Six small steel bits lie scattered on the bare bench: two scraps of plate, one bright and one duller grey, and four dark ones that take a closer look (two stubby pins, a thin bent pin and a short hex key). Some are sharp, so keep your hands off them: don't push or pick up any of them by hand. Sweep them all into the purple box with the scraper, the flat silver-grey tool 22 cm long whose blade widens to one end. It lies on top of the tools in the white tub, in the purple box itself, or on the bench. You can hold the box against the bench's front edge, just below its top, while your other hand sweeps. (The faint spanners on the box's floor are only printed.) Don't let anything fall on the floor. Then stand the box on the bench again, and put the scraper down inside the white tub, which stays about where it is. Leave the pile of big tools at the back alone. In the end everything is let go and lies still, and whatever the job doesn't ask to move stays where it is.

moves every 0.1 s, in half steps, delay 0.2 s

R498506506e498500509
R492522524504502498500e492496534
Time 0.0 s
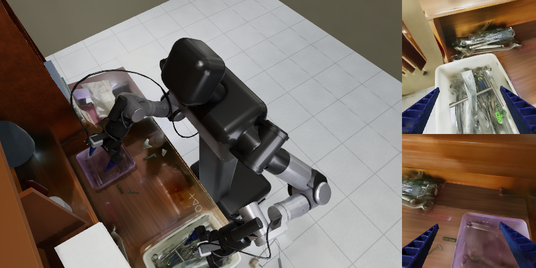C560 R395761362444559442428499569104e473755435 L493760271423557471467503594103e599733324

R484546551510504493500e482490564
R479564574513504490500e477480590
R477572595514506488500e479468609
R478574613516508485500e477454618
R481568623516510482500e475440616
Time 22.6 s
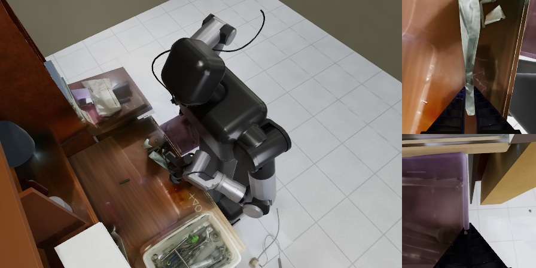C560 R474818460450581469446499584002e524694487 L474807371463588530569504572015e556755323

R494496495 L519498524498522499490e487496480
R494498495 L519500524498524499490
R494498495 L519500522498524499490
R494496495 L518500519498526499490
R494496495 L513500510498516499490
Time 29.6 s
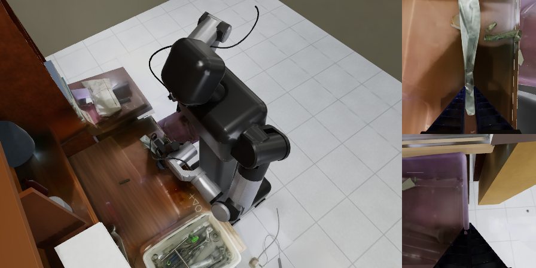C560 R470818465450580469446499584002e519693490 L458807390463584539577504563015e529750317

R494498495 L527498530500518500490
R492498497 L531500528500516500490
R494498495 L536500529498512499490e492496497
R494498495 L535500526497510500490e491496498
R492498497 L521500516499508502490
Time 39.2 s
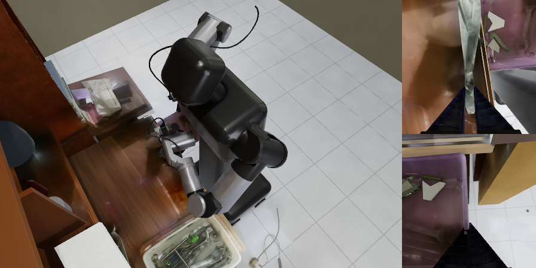C560 R470818465450580469446499584002e519693490 L467800394478592533589505545015e509737313

R494498495
R495498496
R495498496
R495498496
R495498496
R495498496
R495498496
R494498495
R494498495
R505486504 L506490472500490500490
R514476511 L509478444503480500490
R524472518 L510472433503476502490
R522486517501500496499 L506482465503486502490
R520470510 L508482466503488502490
R518446506 L510476447503480502490
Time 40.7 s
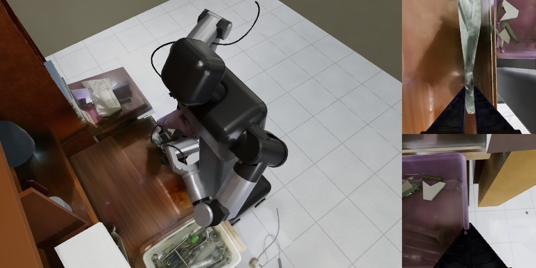C560 R471813467448579467446500584002e519688490 L469796384474591531583504556015e515737306

R520436510 L510474433503476502490
R516462509 L506482465503486502490
R509464502 L506482462503486502490
R502450497 L510476447504478501490
R502442494 L512472434503474502490
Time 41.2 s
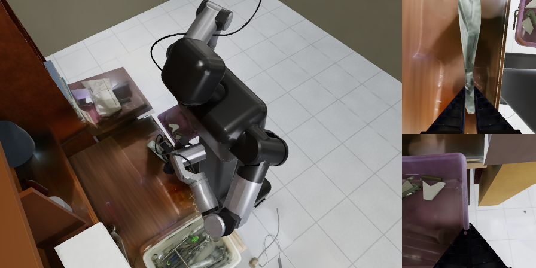C560 R473801466449579467446500584002e519676489 L471791371468590529572504569015e524735297

R507466500 L508482463503486502490
R498492493 L506482462503488502490
R484502485 L510476447503480502490
R475502476 L511472436503476502490e560486473
R487502488 L508482463503486502490e538496489
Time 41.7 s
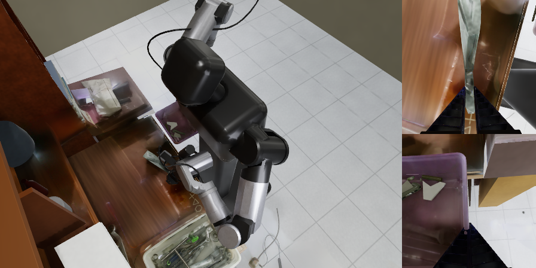C560 R470793463449580467446500584002e518669488 L473786357462589524558503581015e534731289

R488502489 L503486460502486501490
R484504485 L502480444503480502490
R475502476 L501476431503476502490
R487502488 L503486462502486501490
R487502488 L493492460500488503490
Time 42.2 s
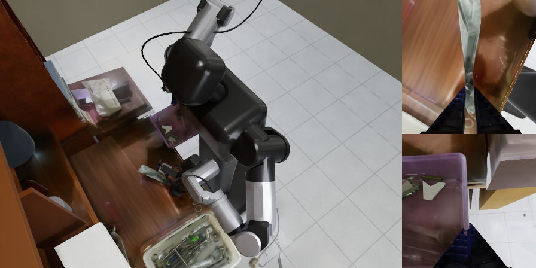C560 R464793457449580467446500584002e520672488 L475781343457588519543501590015e546726284

R482506484 L489494442503484502490
R474504475 L486496425500480503490
R487502488 L490498457499488502490e521494498
R487502488 L501500458499486502490e530496500
R482506484 L507500440500480503490
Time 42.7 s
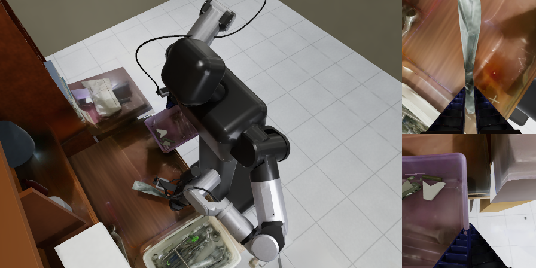C560 R458793452449579467446500584002e522677488 L472779330453587514532502595015e555720280

R474502475 L508500426500476503490
R487502488 L504500458502486501490
R488504489 L511502458500486503490
R482506484 L520500443500478503490
R474502475 L527502430499474502490
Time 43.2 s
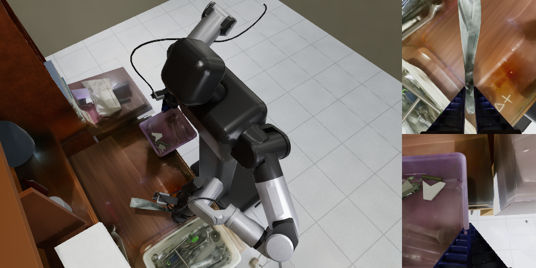C560 R453793447449580468446500584002e523682487 L474779317450586507516501599015e564716280

R485502486 L512500461500486503490
R485504486 L516500462500486503490
R480506483 L525500444500478503490
R474504475 L531502436499476502490e547474510
R474504475 L533500440499474504490e546476515
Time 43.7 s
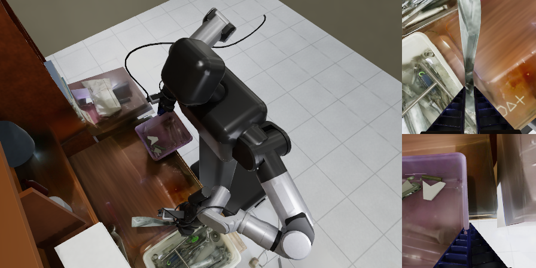C560 R446793441449580467446500584002e523691487 L480780303448585498497501600015e574709280

R470504473 L537500440499472504490
R472504477 L534502451499478502490
R471504476 L538502453500476503490
R468504473 L545502446500472503490
R474502475 L540502460499478502490
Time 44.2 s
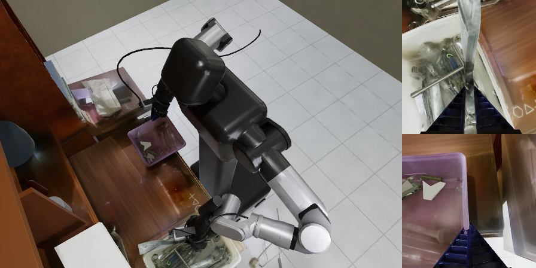C560 R439794434449580467446500584002e521702487 L488780289447584486476501597015e584701283

R475506476 L546506472500476503490
R474510475 L558510479502470504490
R482508481 L547508488499480502490e537498528
R482514484 L524528501500492500490e525534526
R478520483 L516548502502494501490
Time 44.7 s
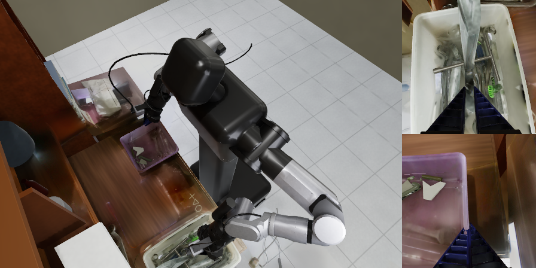C560 R430794426449579467446500584002e514715486 L501782280450583473452500588015e593696288

R484514488 L513536500
R495518496 L506530502
R500522500 L500536503
R500522500 L499538504
R502516504 L499520502
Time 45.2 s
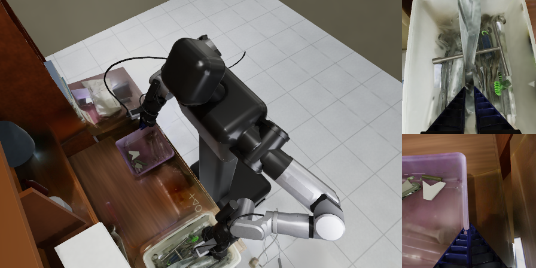C560 R426796422449579467446500584002e510722484 L504792280451583472449499586015e596704293

R504516505 L499514502
R505516506 L499516502
R505516506 L499518502
R504514505 L499514502
R505512504 L499510502
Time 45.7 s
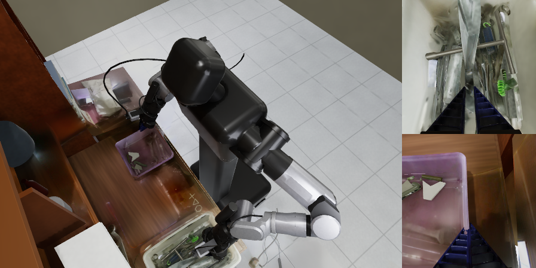C560 R425798422449579467446500584002e509724484 L504797280451583472449499586015e596709295

R505512506 L497510500
R505514506 L497510500
R505514506 L497508500
R505514506 L497508500
R507512508 L497504500
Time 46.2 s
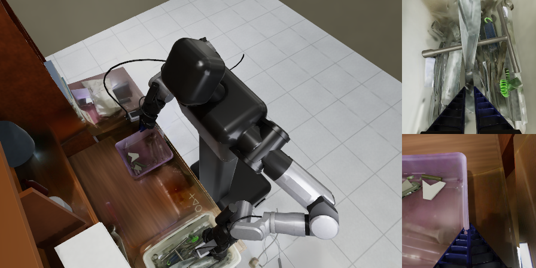C560 R425799422449579467446501584002e509725483 L504800280451583472449499586015e596711296

R507510508
R507510508
R507510508
R507510508
R507508508
R505508506
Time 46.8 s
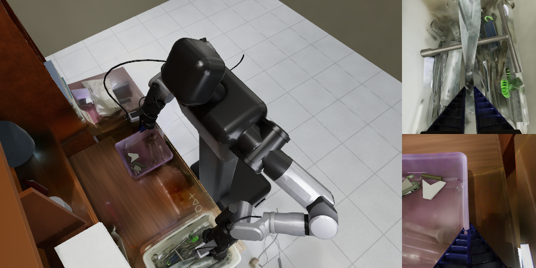C560 R425800422449579467446500584002e509725483 L504800280451582472450499586015e596712296

R505508506
R505508506
R505506506
R505506506
R505508506
R505508506
R505506506
R505506506
R505508506502500497539 L500500500500500500514
R505508506502500497539 L500500500500500500512
R500500500500500500527 L500500500500500500509
R500498497499500502507
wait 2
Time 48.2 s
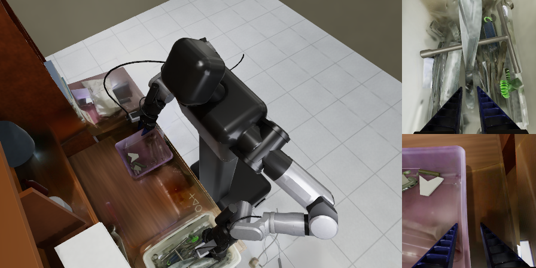C560 R426801423450580468446500584040e509725483 L504800280451582472450499586026e596711295

hold
R488470493497500508500 L498462499502500494500
R475444486492500514500 L495426496506500489500
R469432484490500517500 L486406489504502491500
R471434486488500516500 L490408490503502490500
R482460491493500510500 L493444492
